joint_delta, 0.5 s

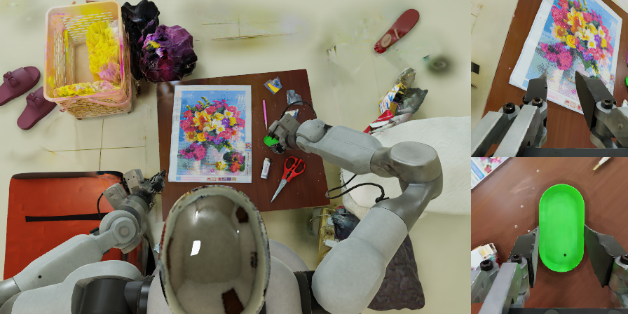R joints 10 48 -85 77 74 -25 -5, 517 -168 13, 27 30 -91, 75 -66 0, 38. L joints 80 -19 -3 -132 -99 -10 -37, 364 214 186, 68 -21 -70, 23 -85 48, 25. Camera 11 -30 1397, 31 0 -95, -3 -100 -1

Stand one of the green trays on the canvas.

R525489522621556437606462 L500500500500500500500501
